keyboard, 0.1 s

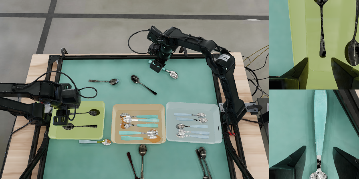R 128 959 592, -6 100 5, 58 0 81, 34. L -335 914 326, 2 99 12, 0 12 -99, 30. Camera 1016, -2 91 42, 100 2 0

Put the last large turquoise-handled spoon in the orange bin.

R> f4
